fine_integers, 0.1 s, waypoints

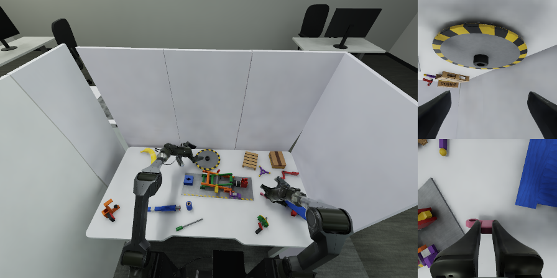R 328 -279 47, 36 12 -93, -52 -80 -30, 14. L 572 128 97, 41 -71 -57, 86 51 -3, 99. Camera -95 19 944, 68 4 -73, 5 -100 0
32840,-27946,4747,-27436,8716,-4614,1408,57208,12835,9742,10968,19560,-6064,9900

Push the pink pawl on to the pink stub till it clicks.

28005,-26271,10070,-27454,7529,-5519,0,57241,12871,9771,11062,19463,-6209,9957
